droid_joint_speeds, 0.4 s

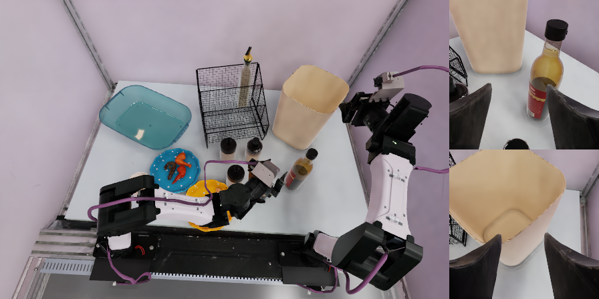R joints -25 73 69 -12 -32 -9, 393 -386 323, 96 15 -22, 16 -99 -1, 45. L joints -76 108 58 56 -35 3, 216 -168 222, 75 -66 10, -66 -75 1, 59. Camera -114 -8 864, 51 0 -86, 4 -100 2

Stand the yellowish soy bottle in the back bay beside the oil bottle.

[-0.25, -0.05, 0.00, -0.13, -0.15, -0.09, 0.46, 0.00, 0.30, 0.30, 0.07, 0.06, 0.05, 0.33]
